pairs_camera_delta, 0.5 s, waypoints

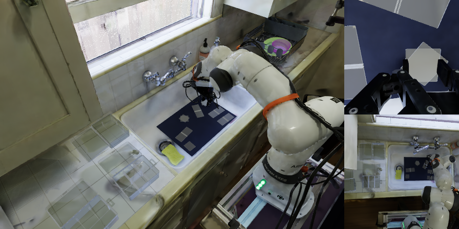R 230 -86 1494, 0 67 74, -57 -61 55, 45. Camera 868, 0 -69 -73

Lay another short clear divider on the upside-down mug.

position x=+29 y=-39 z=-82 rotation rx=+0.0 ry=+0.4 rz=-0.3 grip=-40
